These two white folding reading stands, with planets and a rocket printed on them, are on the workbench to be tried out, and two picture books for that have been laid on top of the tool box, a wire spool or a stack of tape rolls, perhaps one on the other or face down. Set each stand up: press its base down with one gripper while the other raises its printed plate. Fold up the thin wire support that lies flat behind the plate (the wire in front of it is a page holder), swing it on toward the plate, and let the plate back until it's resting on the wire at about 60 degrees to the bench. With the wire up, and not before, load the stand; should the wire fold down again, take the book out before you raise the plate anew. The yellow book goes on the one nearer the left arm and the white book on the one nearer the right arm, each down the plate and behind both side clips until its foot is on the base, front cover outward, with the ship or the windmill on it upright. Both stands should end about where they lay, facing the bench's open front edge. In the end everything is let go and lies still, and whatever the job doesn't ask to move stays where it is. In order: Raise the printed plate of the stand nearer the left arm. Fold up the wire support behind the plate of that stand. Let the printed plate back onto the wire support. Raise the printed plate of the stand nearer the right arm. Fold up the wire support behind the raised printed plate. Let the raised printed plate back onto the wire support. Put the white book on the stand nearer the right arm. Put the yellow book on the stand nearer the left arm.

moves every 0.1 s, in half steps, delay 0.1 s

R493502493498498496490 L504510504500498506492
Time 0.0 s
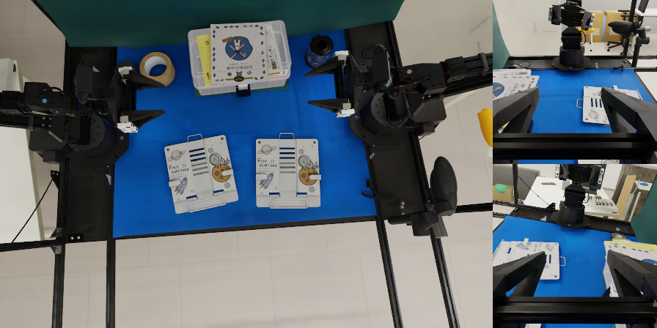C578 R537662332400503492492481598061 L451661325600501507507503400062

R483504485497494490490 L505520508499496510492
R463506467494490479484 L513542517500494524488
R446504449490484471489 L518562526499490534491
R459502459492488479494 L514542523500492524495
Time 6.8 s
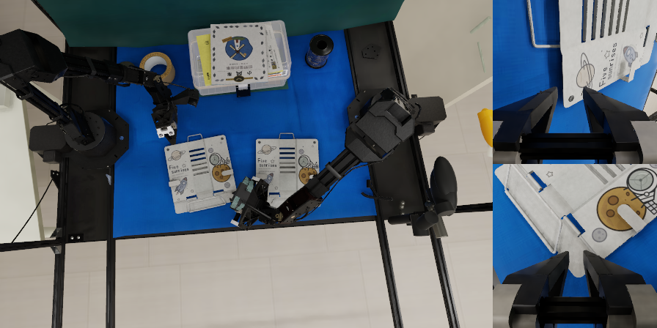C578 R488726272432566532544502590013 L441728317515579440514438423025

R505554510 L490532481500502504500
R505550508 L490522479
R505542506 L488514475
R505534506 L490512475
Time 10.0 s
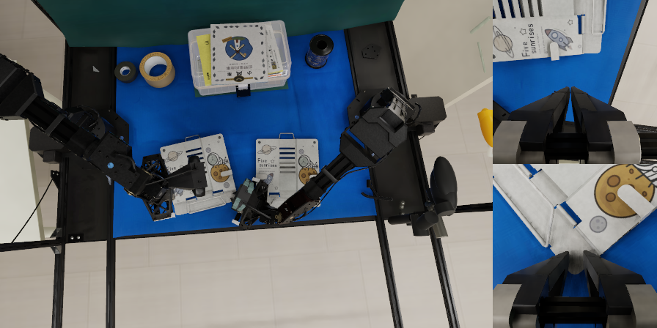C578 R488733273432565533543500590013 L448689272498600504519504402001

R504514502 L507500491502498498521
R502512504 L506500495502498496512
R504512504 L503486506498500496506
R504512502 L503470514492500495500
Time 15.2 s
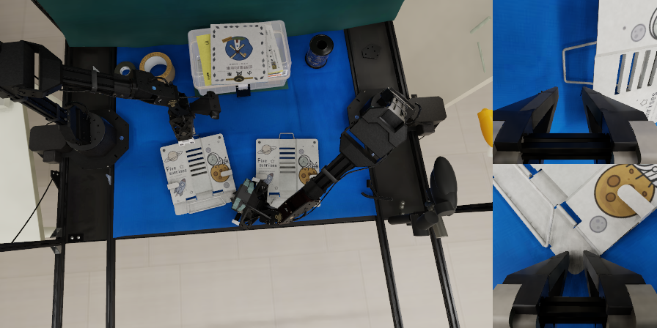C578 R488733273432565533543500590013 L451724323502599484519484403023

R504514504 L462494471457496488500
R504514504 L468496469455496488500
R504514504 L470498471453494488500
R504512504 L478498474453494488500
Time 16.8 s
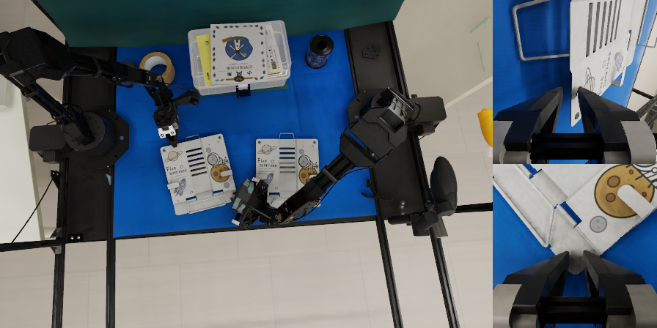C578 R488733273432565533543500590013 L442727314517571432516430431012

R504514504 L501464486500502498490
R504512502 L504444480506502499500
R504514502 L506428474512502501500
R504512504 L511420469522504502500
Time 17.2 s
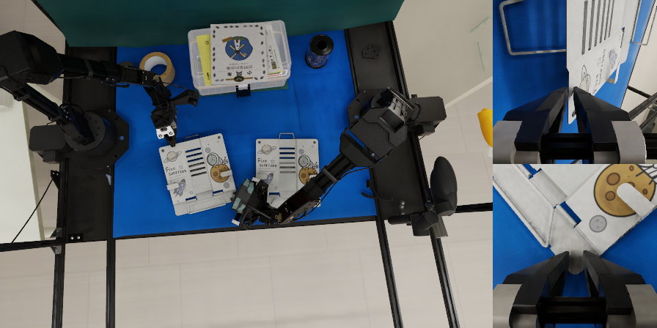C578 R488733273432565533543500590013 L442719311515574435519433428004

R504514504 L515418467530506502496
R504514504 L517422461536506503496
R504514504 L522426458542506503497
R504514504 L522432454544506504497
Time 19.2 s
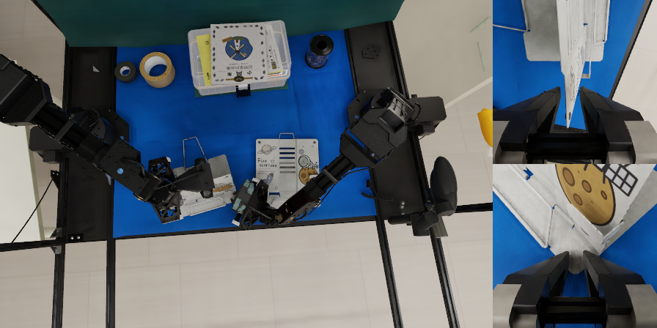C578 R488733272432565533543500590012 L452691271497600506523506403022

R503514506 L501458512490502495500
R504514504 L499458536489502493500
R504512504 L501464560488500495500
R503514506 L500490574492498497500
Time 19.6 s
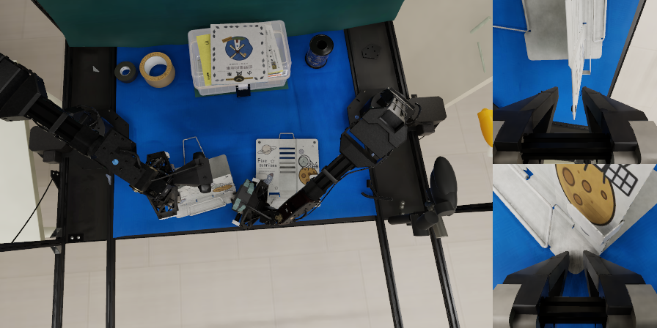C578 R488733272432565533543500590012 L452687274499600501522502402023

R504512504 L499510580
R504512504 L499520580496500498500
R504514504 L498512552
R504514504 L498518550
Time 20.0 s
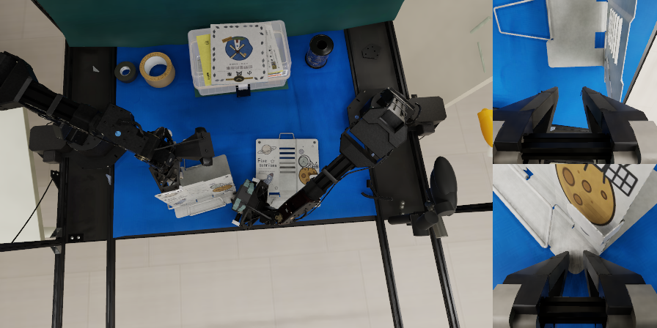C578 R488733272432565533543500590012 L452688288499600499523499403023

R504514504 L499528556496500498500
R504512504 L500536570
R504512502 L500524554
R504512504 L498528550
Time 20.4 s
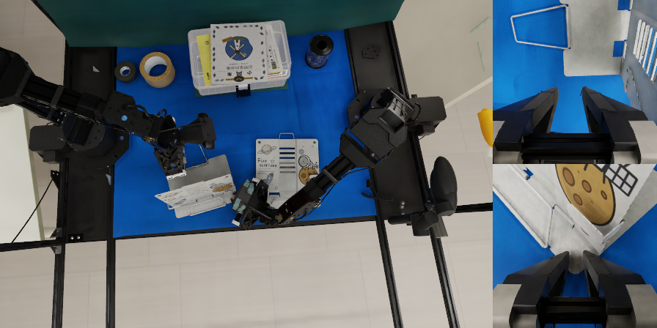C578 R488733272432565533543500590012 L453694299500600497524497403023

R504510504 L498538550496502498500
R504512504 L499548562
R504512504 L500536548
R504512504 L499542542
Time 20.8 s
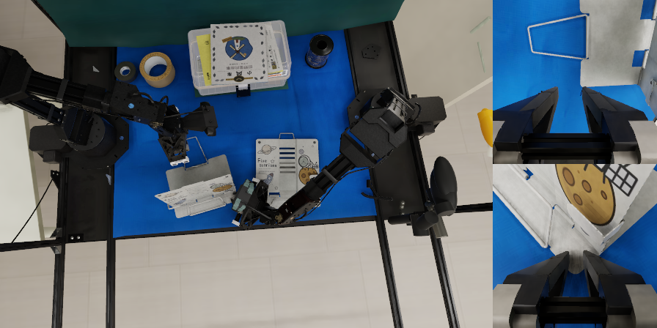C578 R488733272432565533543500590012 L453701308501600496523496403023

R503514506 L498554544498502500500
R504514504 L498564552
R503514506 L497548540
R504512504 L497544532498500502500
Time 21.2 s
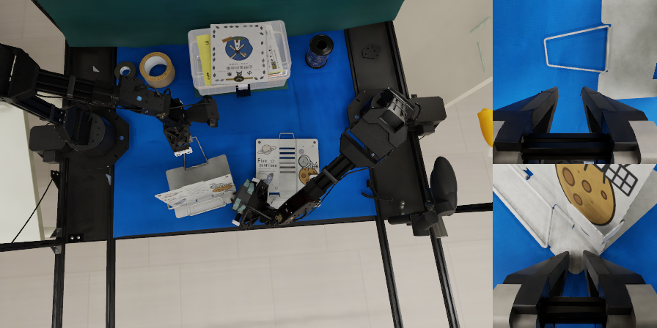C578 R488733272432565533543500590012 L453709315502600495522495403023

R503512506 L498544528
R504512504 L496546528
R504514504 L498538526
R503514506 L496532520498500500500
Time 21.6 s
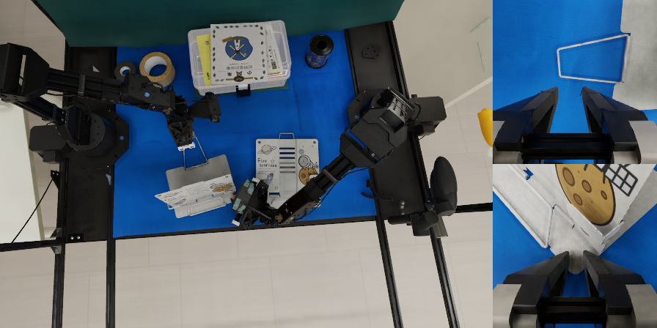C578 R488733272432565533543500590012 L454716321502600495522495403023

R504512504 L497526516
R504512504 L497522512
R504514504 L495520510
R504512504 L495518510
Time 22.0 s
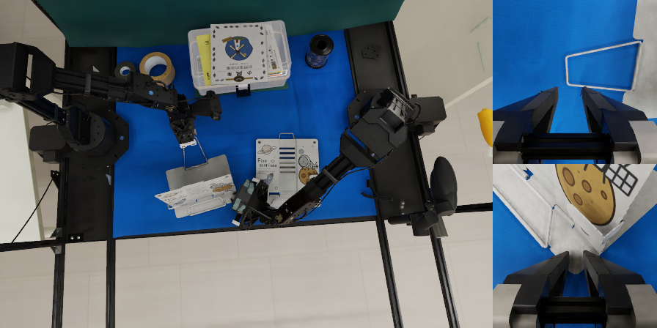C578 R488733272432565533543500590012 L454720323502600494522494403023

R504512504 L495518510
R504512504 L493520509
R504512504 L496514506
R504512504 L496508502
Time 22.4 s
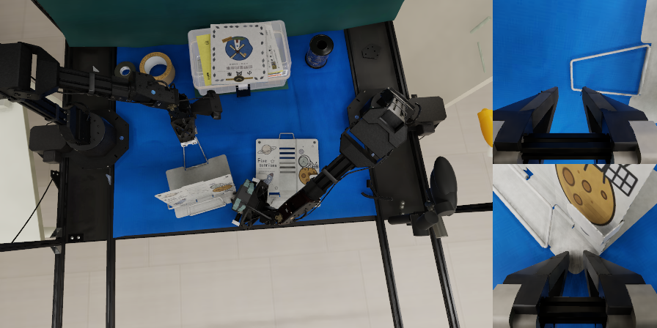C578 R488733272432565533543500590012 L454722324502600494522494403023

R504512504 L494506501
R504512504 L494504500
R503514506 L496502500
R506516504
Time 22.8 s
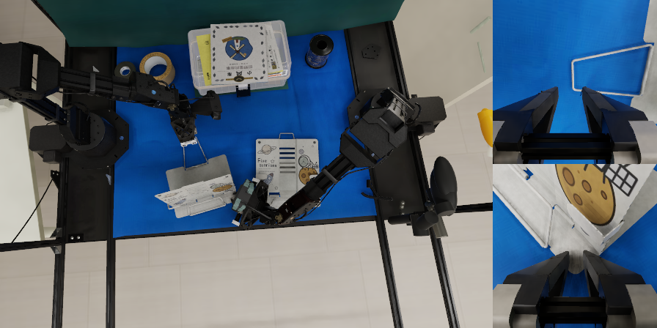C578 R488733272432565533543500590012 L454723325502600494522494403023

R504512504
R504512504
R503512506
R504512504
R504512504
R503512506
R504512504
R504512504
R504514504 L496512498
R504512504 L494522496500498502500
R504514504 L491542491502494502500
R504512504 L489556487504492500500
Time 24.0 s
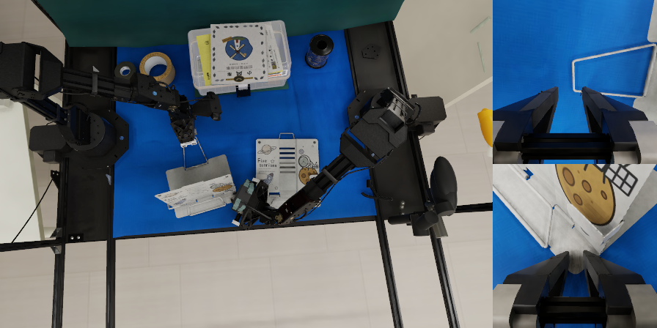C578 R488733272432565533543500590012 L453726325501600494523494403023

R503512506 L491552485504496500495
R504512504 L493540487504500500495
R504512504 L497526494
R504512504 L498518496
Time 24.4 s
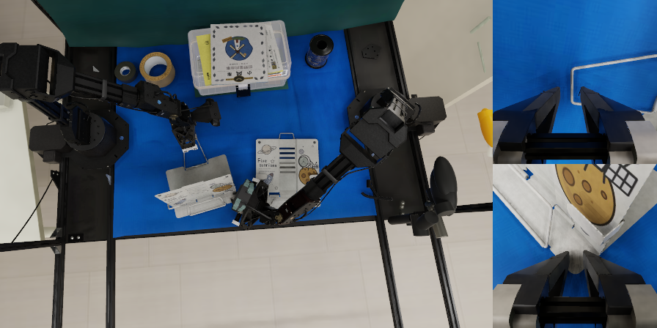C578 R488733272432565533543500590012 L451734323501600496526496403019

R504512504 L500510496500500500487
R504512504 L500504496500500500487
R504512504 L498504496500498500494
R504512504 L498502496
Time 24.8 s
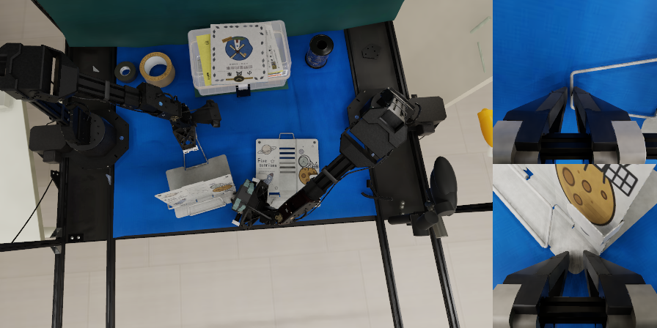C578 R488733272432565533543500590012 L452735323501600496526496403004

R504512504
R504512504
R503514506 L500500498500500500496
R504512504 L498502498
R504512504 L500486496494500498500
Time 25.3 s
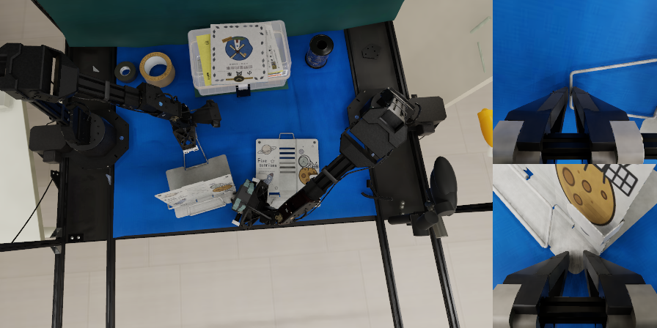C578 R488733272432565533543500590012 L452735323501600496526496404003

R503514506 L500472496488500497500
R504514504 L503442488477500492500
R504512504 L507416483469500489498
R504514504 L517404467463500487498
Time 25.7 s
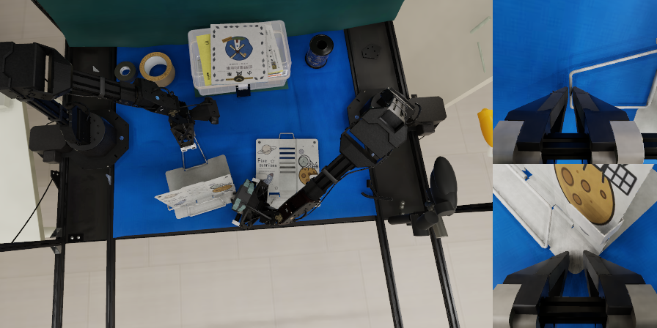C578 R488733272432565533543500590012 L451731322502599487526487404003

R503514506 L522402458463500485498
R504514504 L529412440461500483498
R503514506 L534420429461500483498
R503514506 L537436419463500483498
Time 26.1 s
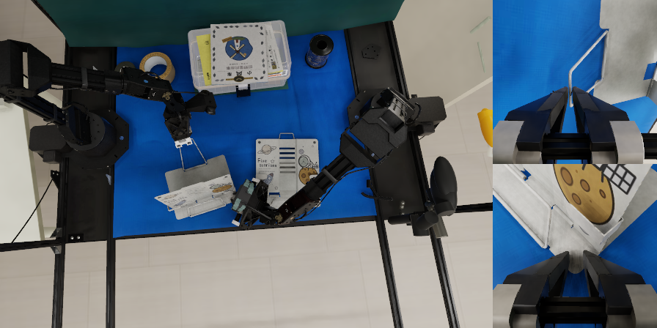C578 R488733272431565533543500590012 L452718314508594465526465410003

R505514506 L537448413463502483498
R503514506 L530462430473502486498
R504512504 L530478426471502488498
R503514506 L531490418469502487498
